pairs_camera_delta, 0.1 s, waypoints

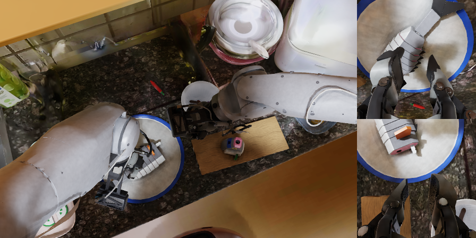R 6 29 754, -66 36 66, -23 -93 28, 30. L -140 126 727, -4 43 90, -97 -25 8, 30. Camera 812, 0 -33 -94

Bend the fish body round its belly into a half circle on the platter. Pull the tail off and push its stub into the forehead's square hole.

R: position x=-12 y=+9 z=+2 rotation rx=-1.0 ry=-2.8 rz=-3.4 grip=+1 | L: position x=-8 y=+8 z=+0 rotation rx=-0.4 ry=+1.3 rz=+5.0 grip=+1
